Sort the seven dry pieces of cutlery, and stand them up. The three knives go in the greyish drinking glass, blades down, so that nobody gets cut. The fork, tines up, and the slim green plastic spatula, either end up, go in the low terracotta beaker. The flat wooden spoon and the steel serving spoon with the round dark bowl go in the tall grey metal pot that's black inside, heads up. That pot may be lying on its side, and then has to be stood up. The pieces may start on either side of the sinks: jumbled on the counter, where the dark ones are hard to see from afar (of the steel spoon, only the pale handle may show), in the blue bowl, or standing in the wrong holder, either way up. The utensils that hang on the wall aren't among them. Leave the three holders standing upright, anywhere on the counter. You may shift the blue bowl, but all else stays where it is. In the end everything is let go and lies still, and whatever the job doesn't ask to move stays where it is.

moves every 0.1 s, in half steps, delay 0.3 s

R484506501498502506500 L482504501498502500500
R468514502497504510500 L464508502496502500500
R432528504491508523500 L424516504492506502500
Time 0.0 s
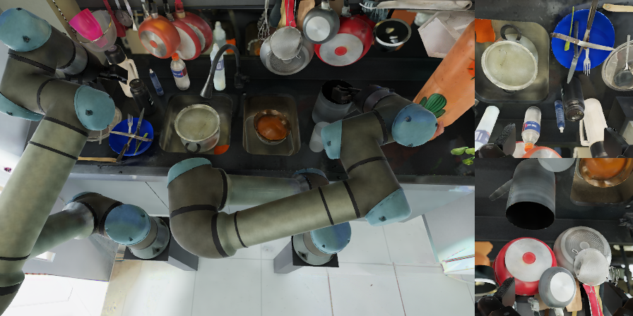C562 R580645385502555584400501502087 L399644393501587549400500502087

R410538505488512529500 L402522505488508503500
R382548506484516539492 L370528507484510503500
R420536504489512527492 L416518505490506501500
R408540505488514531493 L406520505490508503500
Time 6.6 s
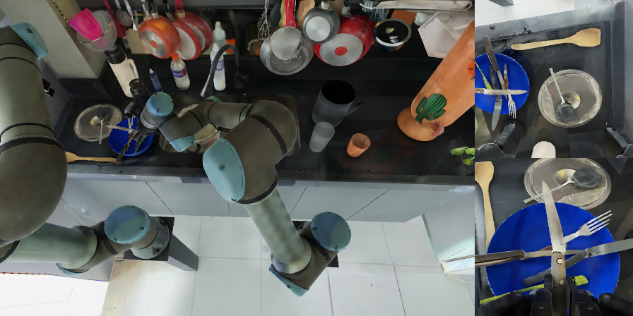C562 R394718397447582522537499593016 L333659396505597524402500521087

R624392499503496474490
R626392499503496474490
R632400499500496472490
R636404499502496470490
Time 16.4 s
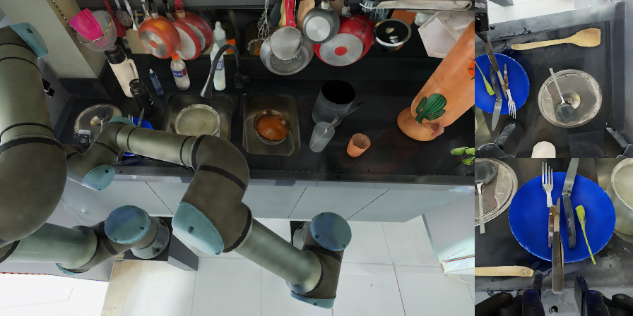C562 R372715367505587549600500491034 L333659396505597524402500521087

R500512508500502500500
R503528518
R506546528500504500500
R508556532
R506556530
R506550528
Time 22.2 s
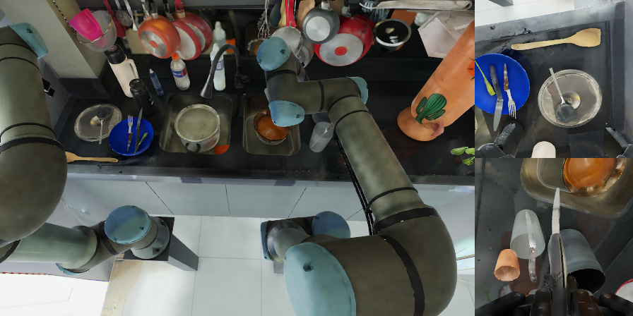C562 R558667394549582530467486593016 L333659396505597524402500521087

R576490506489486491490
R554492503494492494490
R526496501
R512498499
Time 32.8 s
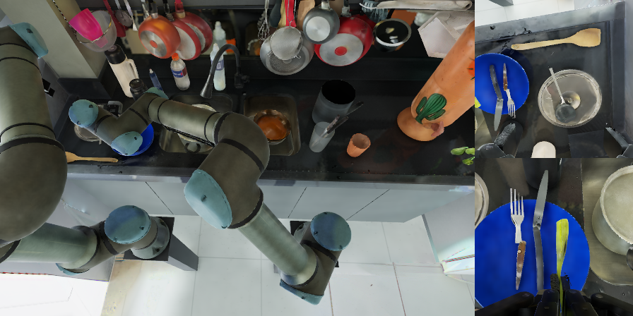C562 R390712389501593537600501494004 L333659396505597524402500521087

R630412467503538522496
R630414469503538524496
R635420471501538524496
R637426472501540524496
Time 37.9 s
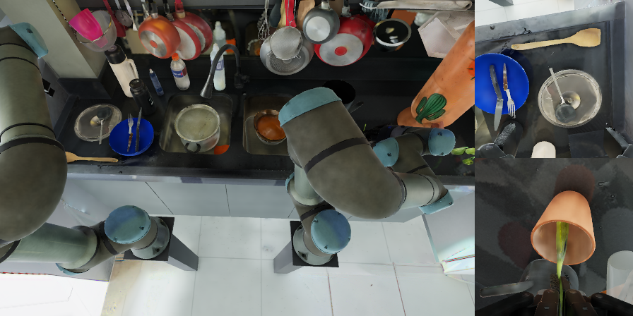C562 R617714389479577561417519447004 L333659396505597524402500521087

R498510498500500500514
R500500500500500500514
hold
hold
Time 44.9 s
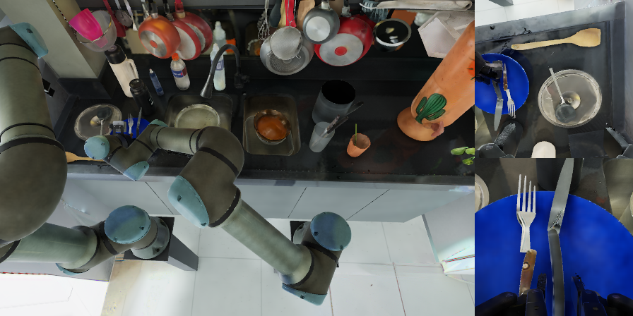C562 R383740399501581559600500498028 L333659396505597524402500521087

R500502500500500500487
R500502500500500500488
R500502500500500500488
hold
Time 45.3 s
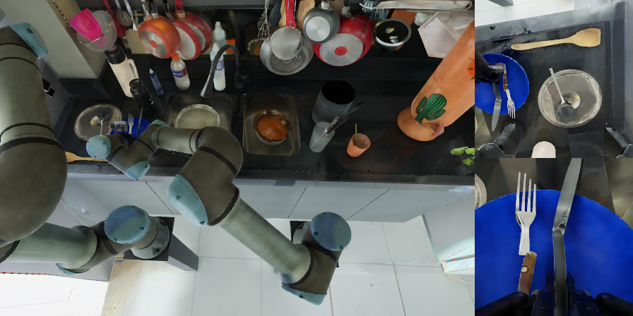C562 R383741401501581559600500498012 L333659396505597524402500521087

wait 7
R500480494
R499460488
R499426476
R498402470
R524386465498496492490
R546380463493494486490
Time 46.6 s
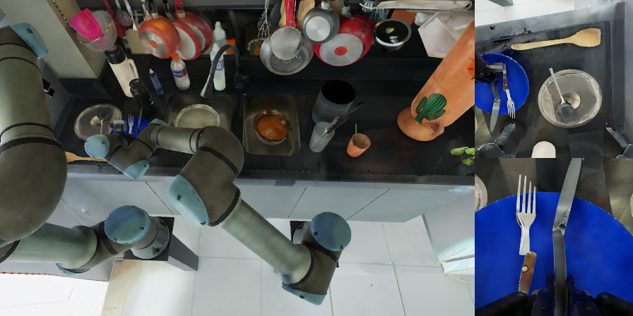C562 R383738399501581559600500498012 L333659396505597524402500521087

R582380465487488477490
R600384466482488473490
R617388470480486469490
R615386470480486469490
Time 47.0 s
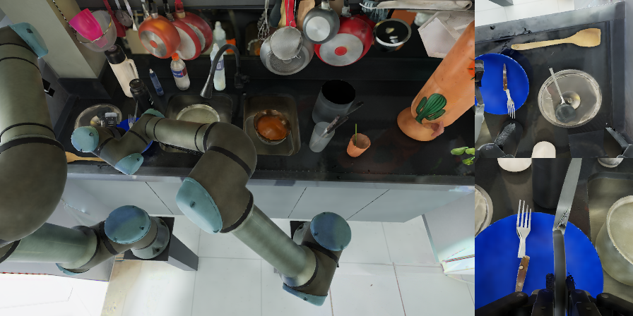C562 R388719393505583556600494501012 L333659396505597524402500521087

R619390471478484469490
R623394471478484469490
R629402473476482469490
R633408475474482467490
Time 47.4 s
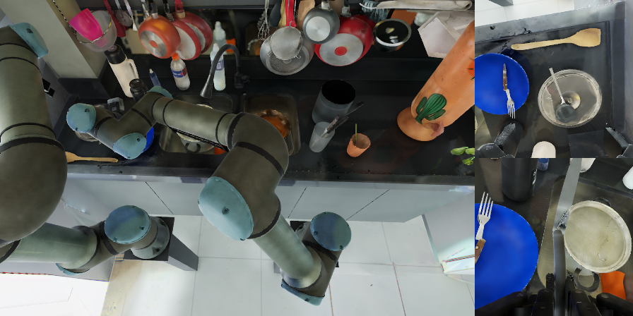C562 R408700387517587546596475512012 L333659396505597524402500521087

R639420478470480468490
R643428480470482468490
R651444486468480468490
R656458489466480466490
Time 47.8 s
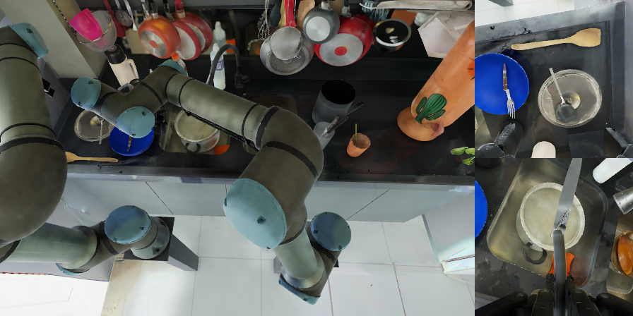C562 R432683382531589535587459528012 L333659396505597524402500521087

R660472495462480466490
R660476497462480468490
R660482501460480468490
R660484503460480470490
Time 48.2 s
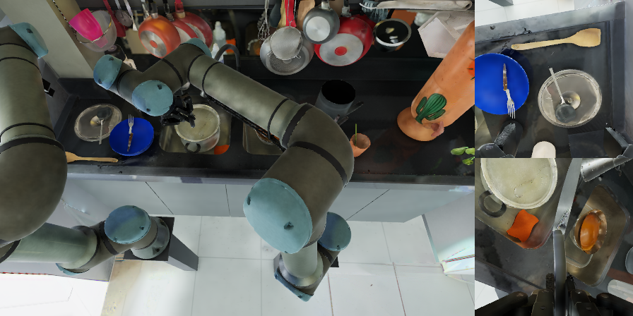C562 R460675380546586521572450548012 L333659396505597524402500521087

R661490505458482470490
R663492505456482472490
R661496511456484472490
R659498513455484474490
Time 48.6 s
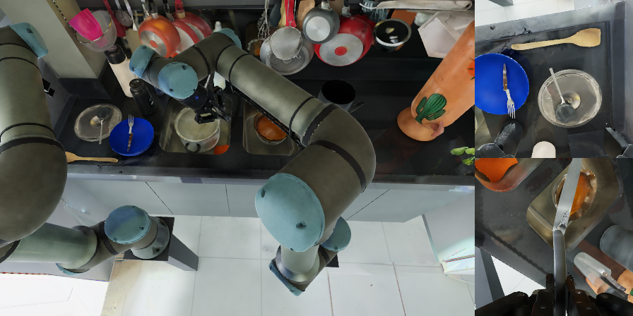C562 R489672380562578506555452569012 L333659396505597524402500521087

R659498519455486474490
R658496523455488476490
R658492531455490476490
R656492533455490478490
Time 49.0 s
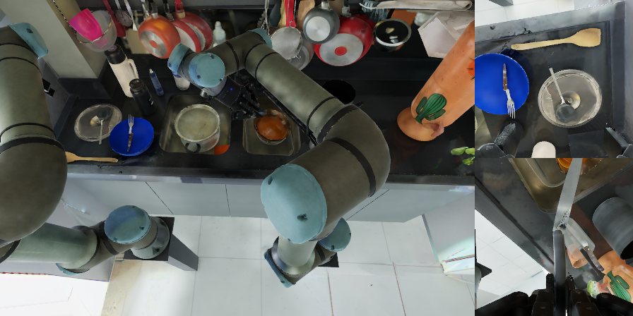C562 R518672382575566492539466586012 L333659396505597524402500521087

R654492538453490479490
R654494540453492481490
R647492542453494481490
R638492540457496482490
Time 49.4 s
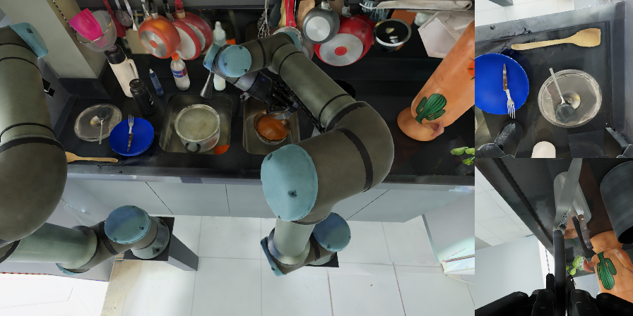C562 R547671388584550480530488595012 L333659396505597524402500521087

R614492536463496486490
R598492531469498490490
R567492522480500493490
R549494515486500495490
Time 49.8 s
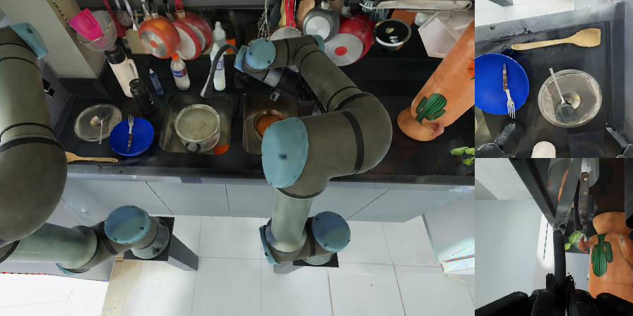C562 R573670395590533471526513596012 L333659396505597524402500521087

R523496509494500496490
R510498503
hold
hold
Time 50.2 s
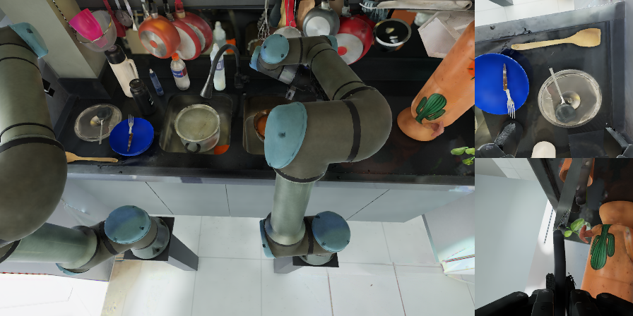C562 R585670399591525468526524593012 L333659396505597524402500521087

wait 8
R500510504490498501490
R500520508482496499490
R496552508484496499490
R490576507492498498490
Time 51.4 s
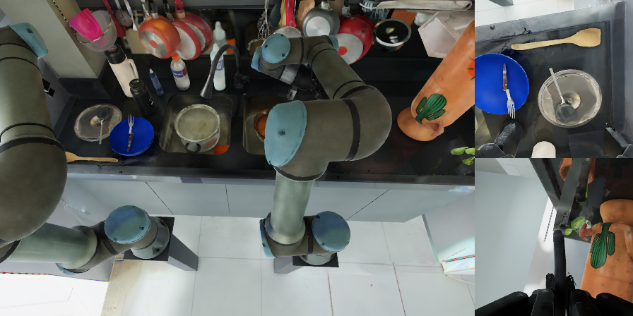C562 R586669399592524468527525593012 L333659396505597524402500521087

R488594505
R488594505
R488594505
R488592505
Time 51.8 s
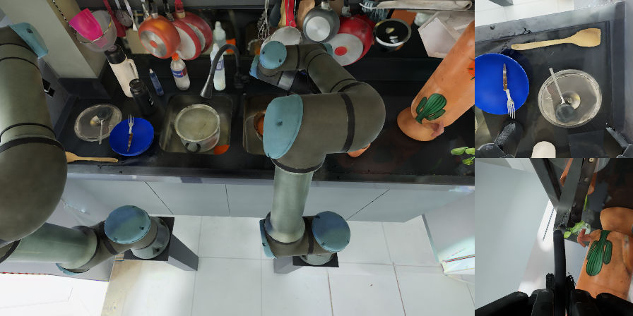C562 R585679400592521468525532592012 L333659396505597524402500521087

R492576502
R494562500
R496546498
R498540498
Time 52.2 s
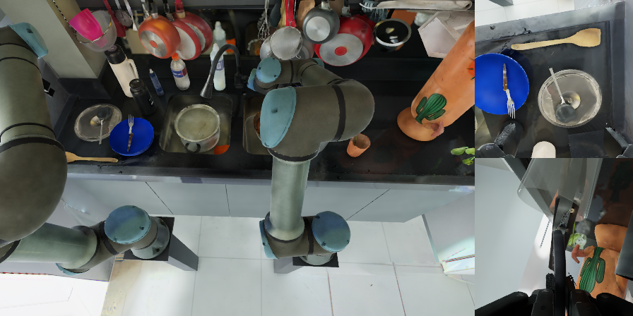C562 R583695401592521468525532591012 L333659396505597524402500521087

R500524498500500500528
R500512498500500500528
R498504498498500500528
R498504498498500500517
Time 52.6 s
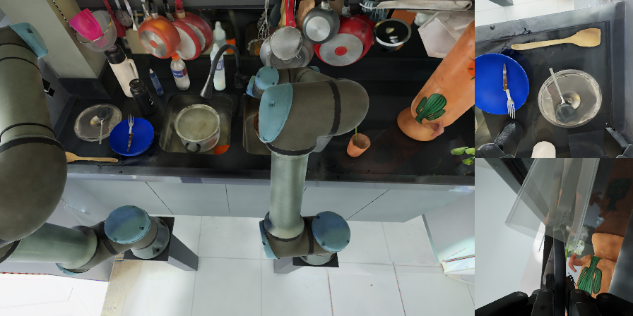C562 R583702401592521468525532591012 L333659396505597524402500521087

hold
hold
hold
hold
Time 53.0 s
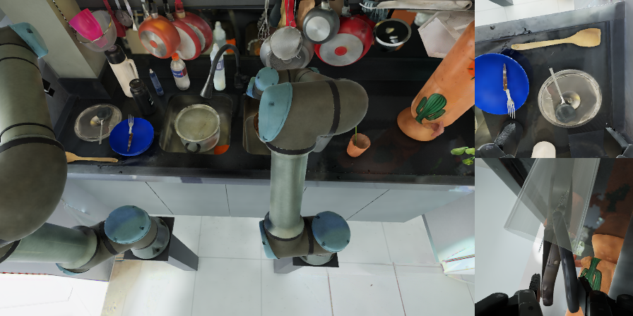C562 R583703401592520467525532591040 L333659396505597524402500521087

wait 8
R480496507
R461490514
R425484524
R407482525500500502500
R380490497493498514500
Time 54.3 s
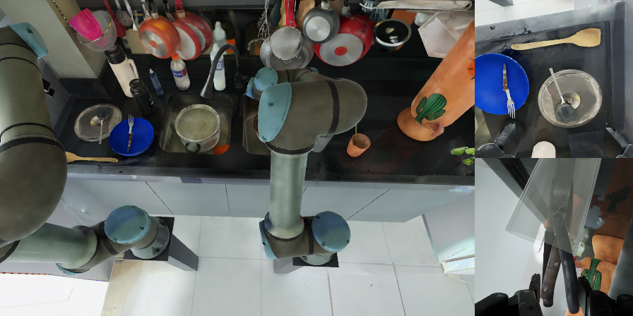C562 R581703402592520467525533591040 L333659396505597524402500521087

R370500465485498527500
R360512432480496537500
R361514421480494539500
R359516418478492541500
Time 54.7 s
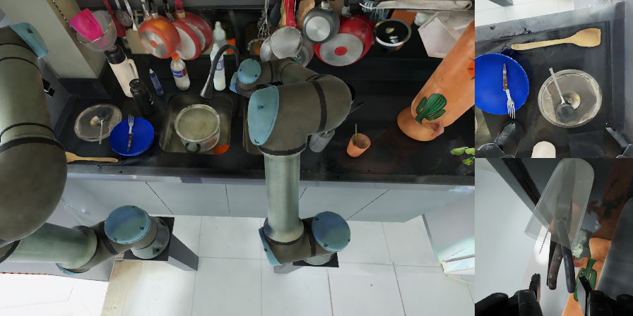C562 R563701403591524467523536590040 L333659396505597524402500521087

R357516422478490541500
R354516430478490543500
R350516438480488545500
R347516450481486547500
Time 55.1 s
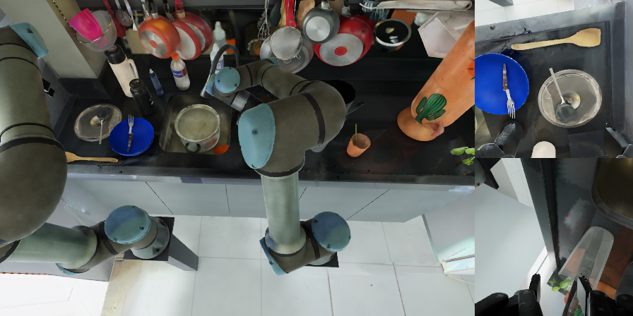C562 R537704389585541466509553585040 L333659396505597524402500521087

R343518459481484547500
R340518471481482549500
R337520479481480549500
R335520489483478551500
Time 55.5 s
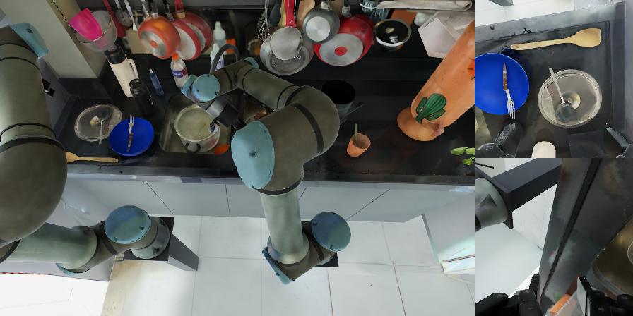C562 R510708378573559465485563576040 L333659396505597524402500521087

R335520495485478551500
R336522503487476551495
R336520507489474549495
R335520515491472549495
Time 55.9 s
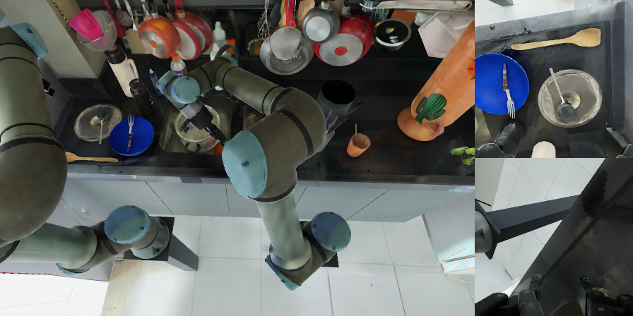C562 R480712374556575465456562565040 L333659396505597524402500521087

R335520519491472549500
R338520533493472548500
R342518543495472548500
R345518559499472548500
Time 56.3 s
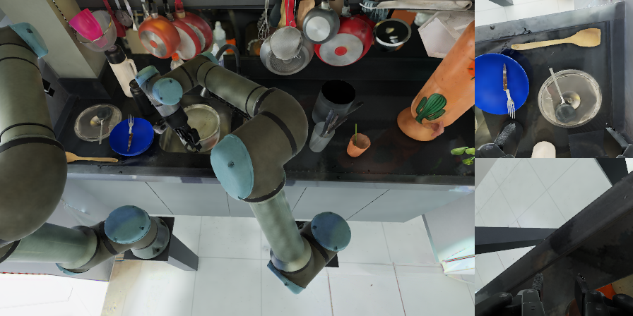C562 R450715376536587467429548551035 L333659396505597524402500521087

R347518564501472546500
R352518574502474544500
R356516576502474544500
R362516580504474542500
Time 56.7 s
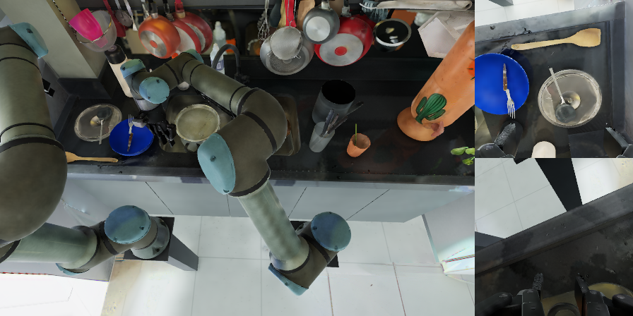C562 R421719384514594468410525535035 L333659396505597524402500521087

R370514581504474540500
R392512574506480532500
R407510563506482528500
R438508543505488520500
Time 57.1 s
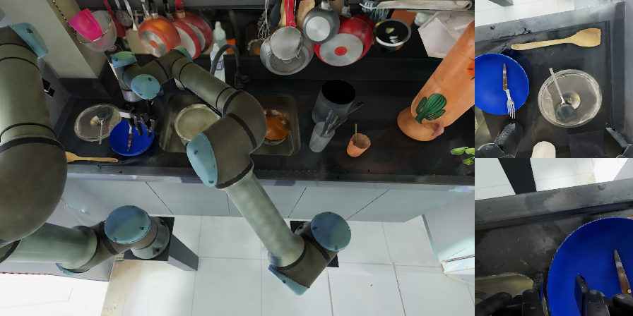C562 R395722397493595471402498519035 L333659396505597524402500521087

R456506532503492514500
R481502517500498506500
R490500509
hold
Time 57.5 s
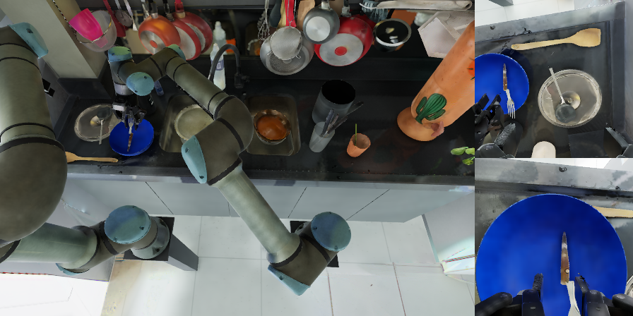C562 R380724407480594472402482509035 L333659396505597524402500521087

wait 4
R496514494
R491530486
R487548479
R485552475
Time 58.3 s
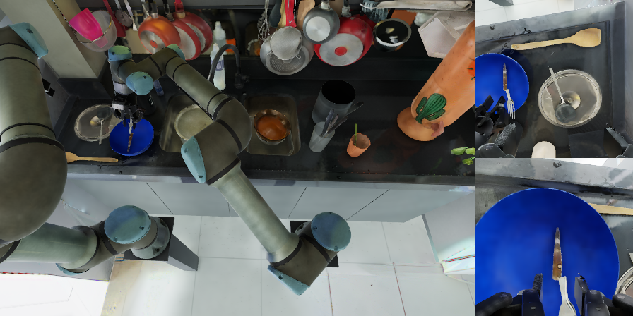C562 R378725409479594472402480508035 L333659396505597524402500521087

R485552479
R487550481
R489542487
R491538486
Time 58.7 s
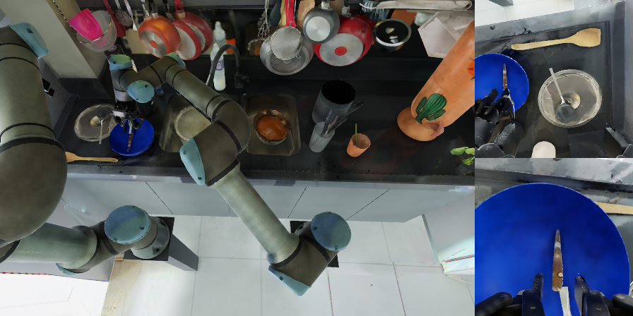C562 R376733406479594472402480508035 L333659396505597524402500521087

R494522492500500500465
R498510494500500500465
R500502498500500500467
R500502498500500500482
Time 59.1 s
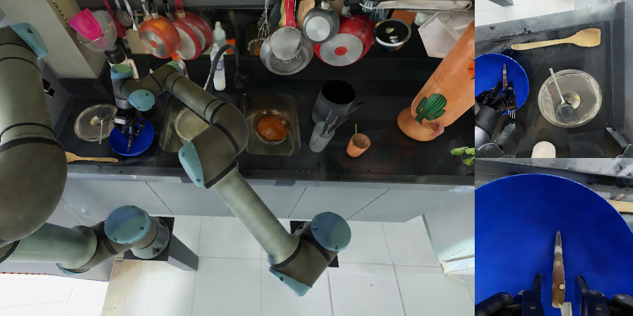C562 R374740403479594472402480508034 L333659396505597524402500521087

R500500498500500500482
R500500498500500500482
hold
hold
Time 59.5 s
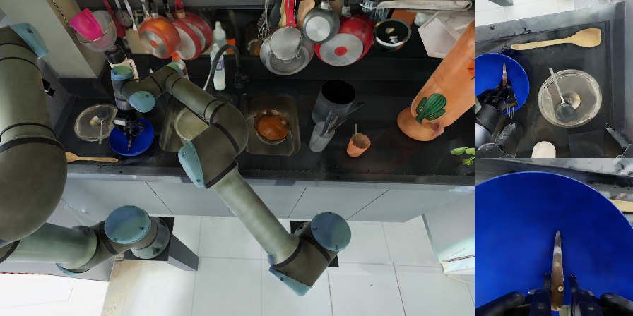C562 R374741403478594472402480508018 L333659396505597524402500521087

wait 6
R504480498
R506460498
R510424497
R512400501
R540392498504498502490
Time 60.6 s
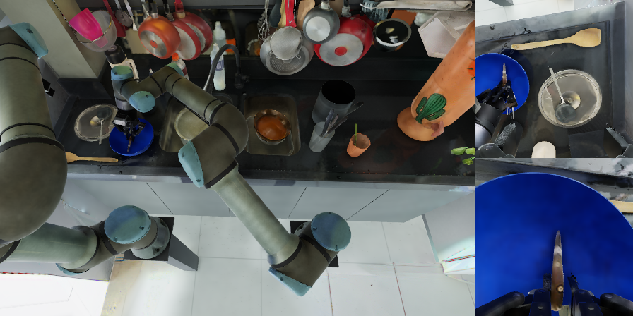C562 R374740403479594472402480508018 L333659396505597524402500521087

R568398492508496502490
R611424484514496503490
R635442483518494505490
R655460477518494505490
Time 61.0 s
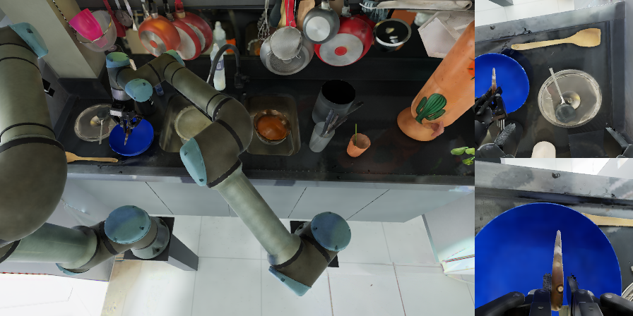C562 R379724402479594473402480508018 L333659396505597524402500521087

R653458480520492505490
R653460478520494505490
R653460480520494505490
R653460480518494505490
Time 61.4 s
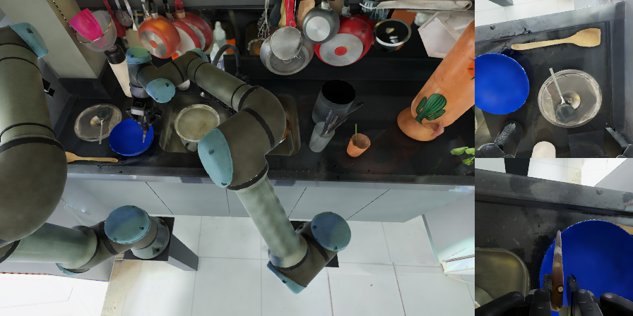C562 R403714399477596481403477502018 L333659396505597524402500521087

R653460482518494503490
R653462482518494503490
R655464481520494503490
R655464483520492503490
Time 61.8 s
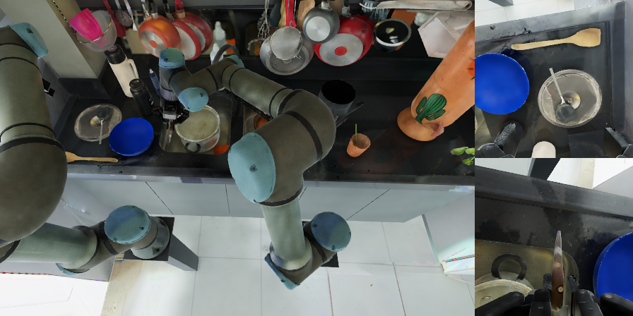C562 R431708395475596492404474495018 L333659396505597524402500521087

R655464483520492503490
R653466486518494501490
R655468483518494501490
R655468485518494501490 L500518506496498498500
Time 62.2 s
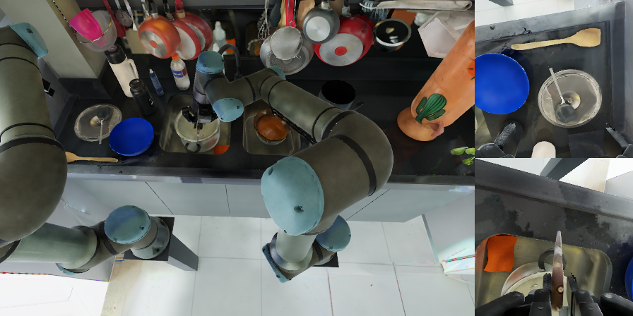C562 R459701391473596502404473488018 L333659396505597524402500521087

R655468485518492501490 L499536512492496498500
R655470485518494501490 L499564522486492499490
R655470485518494501490 L500578528482490499490
R655474483518494501490 L502590530480486497484
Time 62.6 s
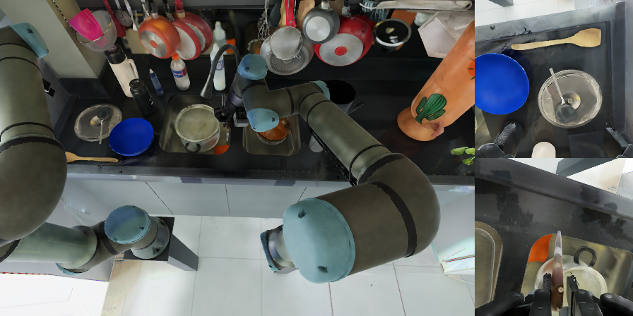C562 R487696389472595512405474481018 L333660397505597523402501520087

R655476483518492499490 L500590530478486497494
R655480483518494499490 L500592530480486499488
R657480483518494499490 L500590532478488499494
R657484483518494501490 L500590532480488499488
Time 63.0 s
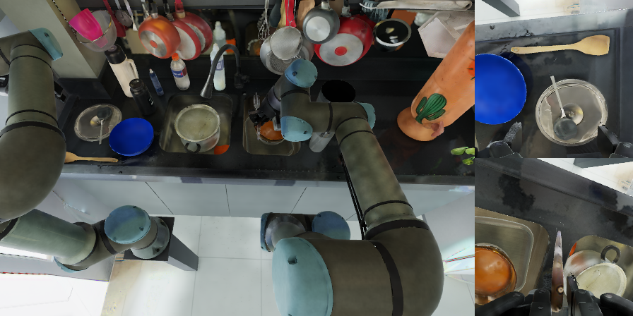C562 R516691386471593522406476474018 L333674401505599512401504513074

R657488483518494501490 L500588530478488499494
R655494481518494499490 L500588530480488501488
R657498479518494499490 L500588532480486501494
R655508485520494499490 L500590532480486501488
